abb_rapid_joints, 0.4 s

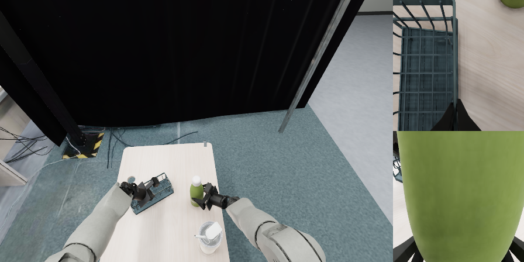R joints -28 4 23 8 6 40 36, 577 53 113, 45 83 -32, 88 -48 0, 71. L joints 18 25 -30 -45 -9 7 44, 568 283 96, 26 -42 -87, -84 -54 0, 3. Torso joints -92. Base. Camera 158 59 1069, 66 0 -75, 0 -100 0
T_ROB_R: MoveAbsJ [-28.2,3.6,23.2,8.0,5.6,40.1,36.1], vmax, fine, tool0;
T_ROB_R: g_MoveTo 70.7;
T_ROB_L: MoveAbsJ [17.7,25.4,-29.6,-45.5,-9.2,7.1,44.0], vmax, fine, tool0;
T_ROB_L: g_MoveTo 3.2;
Set_torso [-91.6];
Set_base [0.0,0.0,0.0];

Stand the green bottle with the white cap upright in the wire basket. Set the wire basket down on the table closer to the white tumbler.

T_ROB_R: MoveAbsJ [-24.5,2.3,23.2,17.6,5.5,34.2,37.0], vmax, fine, tool0;
T_ROB_R: g_MoveTo 29.4;
T_ROB_L: MoveAbsJ [16.7,26.2,-29.7,-49.0,-9.5,10.5,44.6], vmax, fine, tool0;
T_ROB_L: g_MoveTo 0.5;
Set_base [-0.1,-0.2,0.0];
